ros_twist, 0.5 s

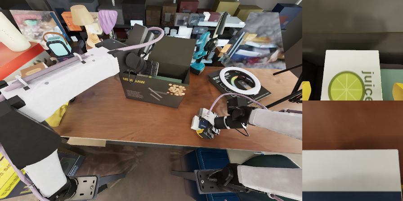R 244 -287 18, 25 52 -82, 90 -43 0, 80. L 465 6 220, 68 -18 -71, -26 -97 0, 80. Camera 52 -4 562, 55 -4 -84, -4 -100 2

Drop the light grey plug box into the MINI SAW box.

right_twist: {linear: {x: 0.000, y: 0.000, z: 0.000}, angular: {x: 0.00, y: 0.00, z: 0.00}}
right_gripper: {position: 0.070}
left_twist: {linear: {x: 0.000, y: 0.000, z: -0.001}, angular: {x: 0.00, y: 0.00, z: 0.00}}
left_gripper: {position: 0.081}
